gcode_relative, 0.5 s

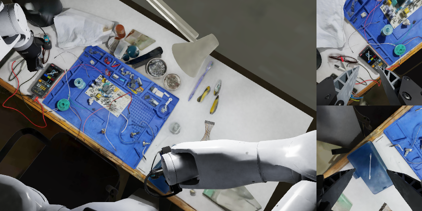R 169 -44 59, -7 10 -99, 82 57 0, 76. L 370 507 118, -3 4 -100, -85 -53 0, 44. Camera 155 -15 965, 24 8 -97, 33 -94 0

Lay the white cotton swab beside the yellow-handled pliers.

T1 G91 G1 X1.4 Y-1.2 Z-6.4 A-0.8 B-1.1 C-0.1 S14.7
T2 G91 G1 X0.0 Y0.0 Z0.0 A0.0 B0.0 C0.0 S45.4
